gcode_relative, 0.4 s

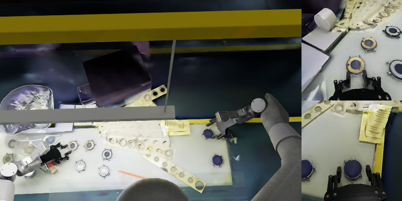R 404 -290 42, -17 68 -72, 97 23 -1, 57. L 353 401 16, 47 -69 -54, -83 -56 0, 29. Camera 79 12 1181, 40 -2 -92, -5 -100 0

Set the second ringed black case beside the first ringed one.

T1 G91 G1 X0.0 Y0.0 Z0.0 A0.0 B0.0 C0.0 S57.1
T2 G91 G1 X0.0 Y0.6 Z0.1 A0.0 B0.0 C0.0 S23.6
